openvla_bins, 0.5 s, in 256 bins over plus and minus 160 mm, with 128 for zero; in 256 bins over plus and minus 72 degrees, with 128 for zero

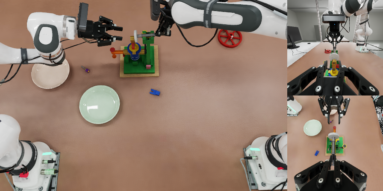R 65 -268 919, -32 32 89, -3 -94 33, 12. L -101 -266 925, 97 7 22, 1 94 -33, 45. Camera 1039, -2 -33 -94

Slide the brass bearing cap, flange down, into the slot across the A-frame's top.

129 128 128 128 128 128 1 128 128 128 128 128 128 131
